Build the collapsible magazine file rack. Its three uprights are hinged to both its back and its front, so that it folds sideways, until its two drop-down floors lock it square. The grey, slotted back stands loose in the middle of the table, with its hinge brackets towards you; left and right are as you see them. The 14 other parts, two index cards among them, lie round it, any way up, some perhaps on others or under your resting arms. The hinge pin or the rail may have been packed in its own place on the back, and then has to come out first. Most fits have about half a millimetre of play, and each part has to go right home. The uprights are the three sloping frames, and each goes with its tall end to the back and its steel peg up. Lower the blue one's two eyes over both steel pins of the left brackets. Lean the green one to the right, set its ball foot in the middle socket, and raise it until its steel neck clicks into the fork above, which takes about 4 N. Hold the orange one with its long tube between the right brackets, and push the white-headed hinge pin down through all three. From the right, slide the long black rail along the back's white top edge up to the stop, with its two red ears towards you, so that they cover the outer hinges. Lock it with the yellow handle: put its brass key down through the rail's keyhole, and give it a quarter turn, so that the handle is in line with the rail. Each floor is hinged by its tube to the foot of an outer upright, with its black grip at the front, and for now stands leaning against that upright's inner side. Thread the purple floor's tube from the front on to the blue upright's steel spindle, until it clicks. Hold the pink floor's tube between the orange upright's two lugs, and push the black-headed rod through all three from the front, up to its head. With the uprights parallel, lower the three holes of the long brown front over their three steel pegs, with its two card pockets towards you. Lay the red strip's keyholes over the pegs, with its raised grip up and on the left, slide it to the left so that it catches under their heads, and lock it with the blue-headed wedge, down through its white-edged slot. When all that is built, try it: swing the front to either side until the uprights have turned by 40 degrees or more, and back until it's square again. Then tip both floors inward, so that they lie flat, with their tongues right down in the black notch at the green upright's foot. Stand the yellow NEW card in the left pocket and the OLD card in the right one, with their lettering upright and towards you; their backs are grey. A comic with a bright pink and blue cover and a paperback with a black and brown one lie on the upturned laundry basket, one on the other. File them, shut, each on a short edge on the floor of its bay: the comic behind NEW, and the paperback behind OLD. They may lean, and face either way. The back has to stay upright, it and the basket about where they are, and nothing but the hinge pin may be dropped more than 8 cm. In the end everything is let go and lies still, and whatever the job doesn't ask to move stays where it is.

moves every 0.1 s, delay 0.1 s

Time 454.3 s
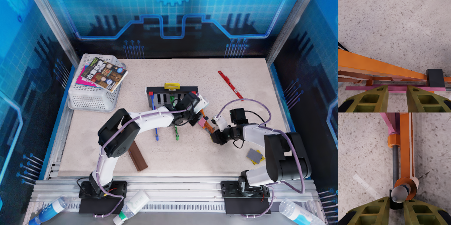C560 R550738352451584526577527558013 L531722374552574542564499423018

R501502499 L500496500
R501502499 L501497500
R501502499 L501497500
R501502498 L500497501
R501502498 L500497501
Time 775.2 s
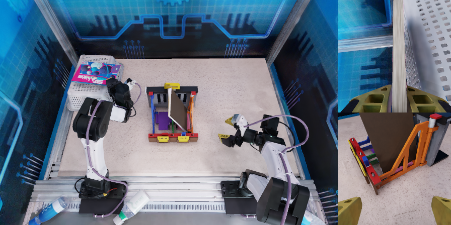C560 R555705347421537548553502585069 L419707413439508579499599490010

L502465496513500497491
L502469497512500497491
L502470497512500497491
L502470497512500498491
L502470497512500497491
L502470497512500497491
L502470497512500497491
L502470497512500497491
L502470497512500497491
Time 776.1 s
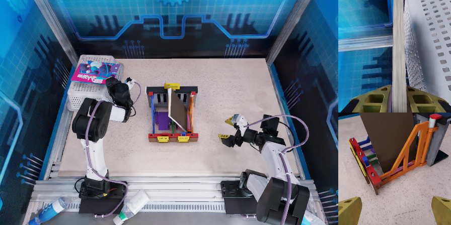C560 R555705347421537548553502585069 L419706413439507579499600491010

L501472497511499498491
L501478498510499498491
L501487499506499499491
L500495499503499499491
L501496499
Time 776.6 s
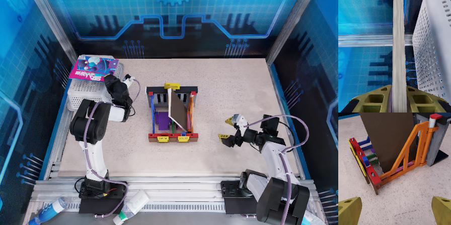C560 R555705347421537548553502585069 L419700413439502580501600498010

L501496499
L501496499
L501496499
L506494490502499493491
L512493482501500486491
L519481474501500481491
L522475471501501479491
L523475470500501477491
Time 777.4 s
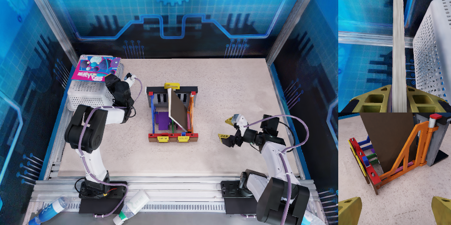C560 R555705347421537548553502585069 L425690407443506582517598505010

L522481469498501477491
L522488468496501476491
L523487469495502475491
L524481468496501475491
L523476468497500475491
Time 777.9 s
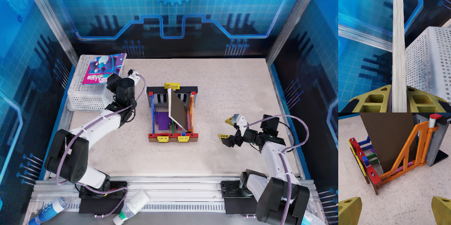C560 R555705347421537548553502585069 L437677394453519586549587507010

L523476467497500476491
L522478467496500477491
L521480467494499478491
L522480467494499479491
L522479467494499479491
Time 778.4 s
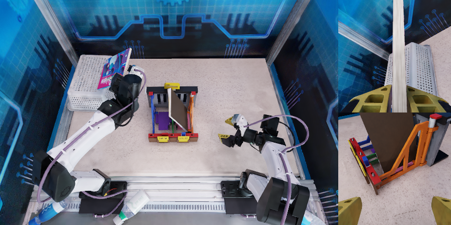C560 R555705347421537548553502585069 L451660381468532589577563505010

L522480466494499479491
L522481465494499478491
L523481465494499478491
L519488470493499481491
L515496475493498484491
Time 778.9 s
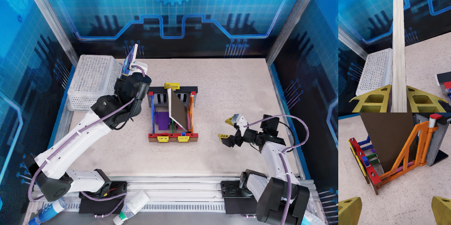C560 R555705347421537548553502585069 L463647368486540591594533500010

L513503481492498488491
L515506483492498490491
L518510484492499490491
L520515485491500490491
L521522485490500491491
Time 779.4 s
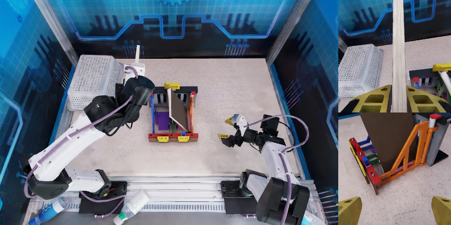C560 R555705347421537548553502585069 L469644361496545589599514497010

L521522485491500491491
L524528485488500491491
L524533486486499492491
L521537488486499495491
L518538492485497499491
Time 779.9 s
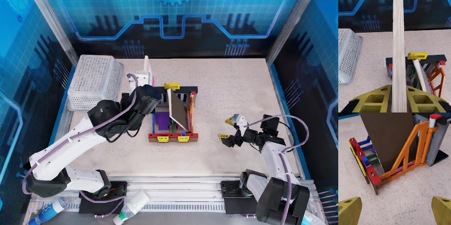C560 R555705347421537548553502585069 L479650353511555583599492493010

L514537495486496502491
L511536497486496505491
L508531497488496506491
L506525497490497506491
L503518499493497507491
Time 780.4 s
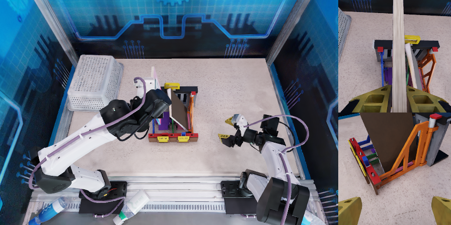C560 R555705347421537548553502585069 L483658351511564576599488496010

L503516500493497507491
L503516501493497508491
L503517501493497509491
L503519501493496509491
L501516501494497509491
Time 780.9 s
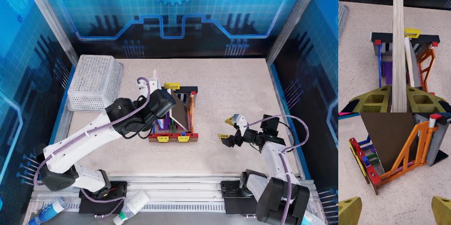C560 R555705347421537548553502585069 L485660351510568573599487499010

L499514501495498509491
L497511501496498509491
L497510501497498509491
L497510502497499509491
L497510502497499510491
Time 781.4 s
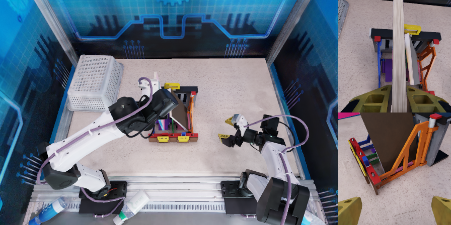C560 R555705347421537548553502585069 L485661351509569572599487500010

L497510502497499510491
L497510502497499510491
L497511502498499510491
L497511502498499510491
L497511502497499510491
L498511502497499510491
L498511502497499510491
L498511503498499510491
L497511502498499510491
L497511502498499509491
L497511502498499509491
L497511502498499510491
L497511502498499510491
L497511502498499509491
L497511502498499509491
L497511502498499510491
L497511502498499510491
L497511502498499509491
L497511502498499509491
L497511502498499510491
L497516508498499509491
L496521514498499509491
L496526518498499509491
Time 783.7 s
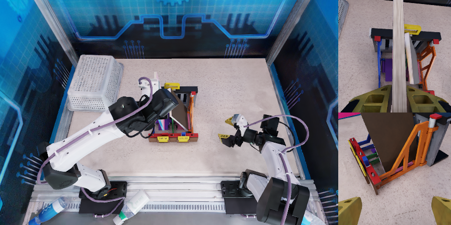C560 R555705347421537548553502585069 L486662352509569571599487500010

L495528521499499509491
L495528521499500508491
L496527519500500506491
L496527515500501505491
L495525513500501504491
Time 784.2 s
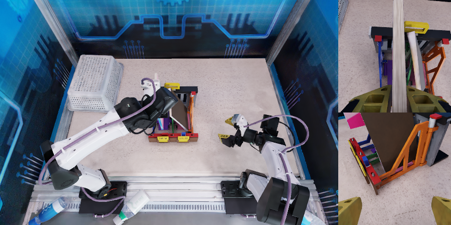C560 R555705347421537548553502585069 L485671357507570571599490501010

L493523511
L493522510501500502491
L492523508
L492524507500500501491
L493517507
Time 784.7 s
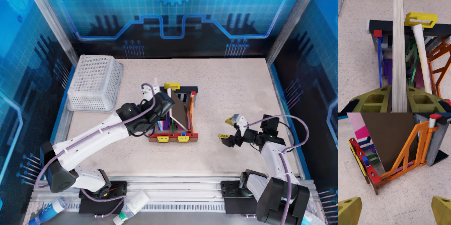C560 R555705347421537548553502585069 L483680359509570571599488500010

L493515507
L494514506501499502491
L493516505
L493513505500499503491
L493511505500499503491
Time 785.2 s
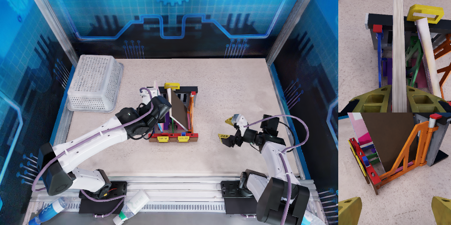C560 R555705347421537548553502585069 L483685359510570571599485500010

L493510505
L492512505500500503491
L491514505499500503491
L491514505499500503491
L493511504500500504491
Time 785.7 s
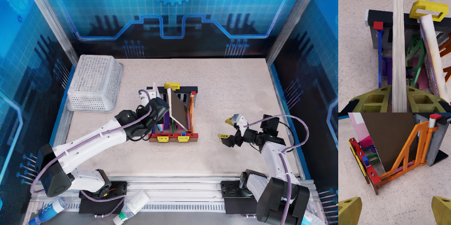C560 R555705347421537548553502585069 L481688360512570571599484500010

L495507504500500504491
L495505504500499504491
L495505504500499504491
L495505503499499505491
L494505503499499505491
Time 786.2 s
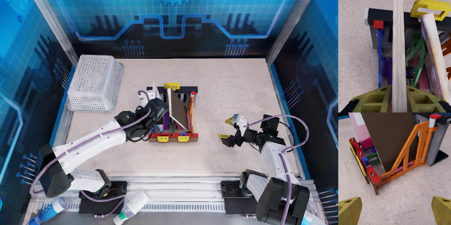C560 R555705347421537548553502585069 L482688360512569571599483500010

L494505503499499505491
L494506503499499505491
L494506503499499505491
L494505503499499505491
L494505503499499505491
L494506503499499505491
L494505503499499505491
L494506503499499505491
L494506503499499505491
L494505503499499505491
L494506503499499505491
L494505503499499505491
L494505503499499505491
L494505503499499505491
L494505503499499505491
L494506503499499505491
L494505503499499505491
L495505502499499504491
L496505502499499504491
L496505502499499504491
L496505502499499504491
L494507502499499504491
L493508502499499503491
L492510502
L492511502
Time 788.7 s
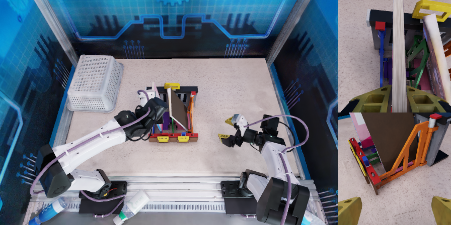C560 R555705347421537548553502585069 L480690360510570571599485501010

L493510501499500500491
L494508502
L495506501
L496504501501501497491
L498502501
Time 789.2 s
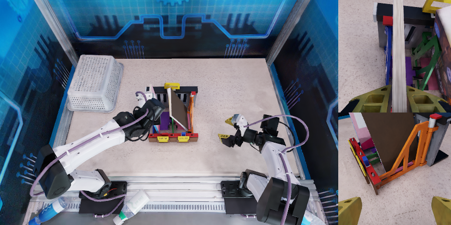C560 R555705347421537548553502585069 L478693361510570570599485501010

L499501501
L499501501
hold
hold
hold
hold
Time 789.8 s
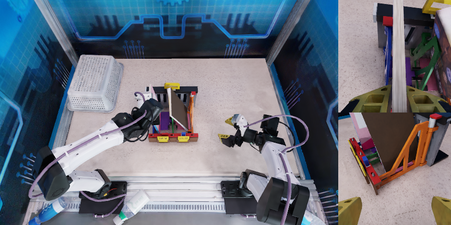C560 R555705347421537548553502585069 L478693361511570571599483501010

hold
hold
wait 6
L500501499
L499501497
L499502496
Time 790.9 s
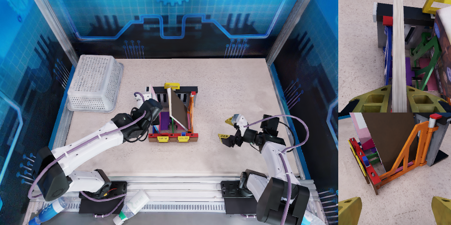C560 R555705347421537548553502585069 L477693361512569571599483500010

L499503495499500499491
L499503495
L499504495
L499505496
L500506496
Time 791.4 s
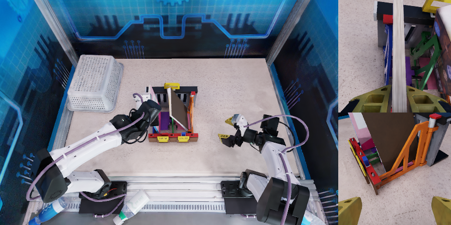C560 R555705347421537548553502585069 L477693360513569571598482500010

L500506497
L500507497
L499507497
L499507497
L499507497
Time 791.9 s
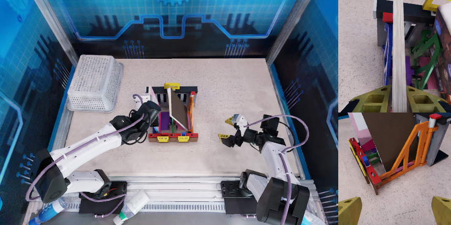C560 R555705347421537548553502585069 L477694360513569571598481500010

L499507497499499500491
L499506497
L499505497
L499504497
L499504497
